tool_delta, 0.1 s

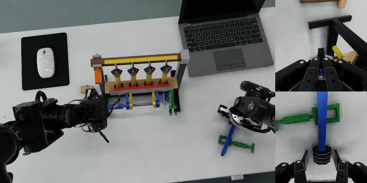R 328 1196 323, 11 98 14, -91 4 41, 53. L -105 1083 330, 34 87 36, -7 -36 93, 2. Camera 1212, 0 94 33, 100 0 0

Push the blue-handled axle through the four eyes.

R500500500500500500501 L491501503500500500499
